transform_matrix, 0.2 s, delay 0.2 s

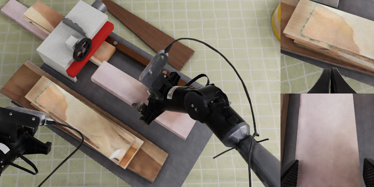R 370 2 174, 34 53 -78, 84 -54 -1, 63. L 276 258 224, 61 -16 -77, -26 -97 0, 0. Camera 88 11 934, 36 0 -93, 0 -100 0
right matrix: 0.426 0.839 0.338 0.370 0.650 -0.544 0.531 0.002 0.629 -0.007 -0.777 0.174; gripper: 0.063
left matrix: 0.748 -0.256 0.612 0.276 -0.199 -0.967 -0.162 0.258 0.633 -0.001 -0.774 0.224; gripper: 0.000

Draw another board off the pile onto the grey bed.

right matrix: 0.412 0.842 0.349 0.408 0.640 -0.540 0.546 -0.021 0.648 -0.002 -0.761 0.149; gripper: 0.047
left matrix: 0.769 -0.303 0.563 0.327 -0.246 -0.953 -0.177 0.207 0.590 -0.002 -0.807 0.216
